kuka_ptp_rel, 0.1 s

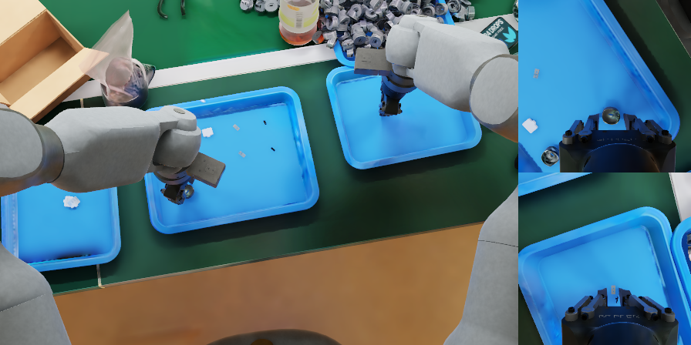R joints -145 -72 47 67 75 -16 -35, 557 -302 14, 4 -1 -100, 97 -25 4, 18. L joints 144 73 -62 -92 -44 19 35, 434 114 16, 0 0 -100, -86 52 1, 39. Camera 90 12 1250, 28 -3 -96, -12 -99 0

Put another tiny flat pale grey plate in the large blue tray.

R: PTP_REL {A1 -0.12, A2 0.47, A3 0.72, A4 0.06, A5 -0.60, A6 -0.46, A7 -0.10}
R: GRIP(18.9)
L: GRIP(39.4)
